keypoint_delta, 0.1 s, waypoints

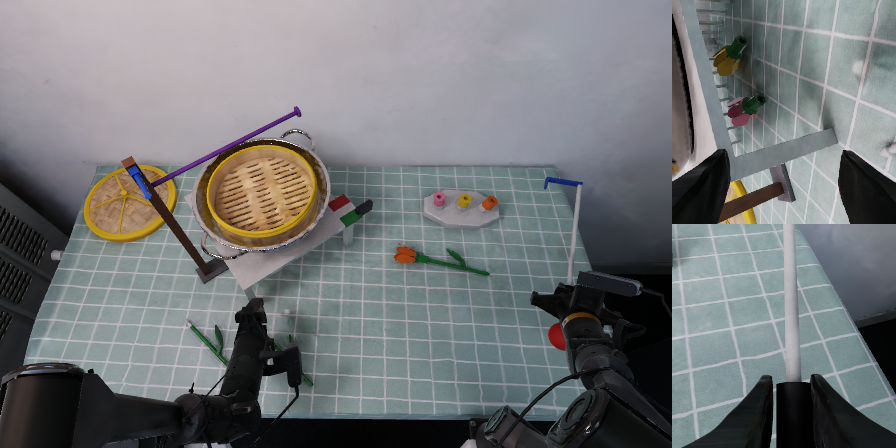R 454 747 277, 35 63 69, 93 -15 -33, 18. L -150 754 226, -1 56 83, 3 83 -56, 59. Camera 849, 0 87 50, 100 0 0

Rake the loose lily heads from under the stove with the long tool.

R452499489514504489481512500 L501500501500503497500496502
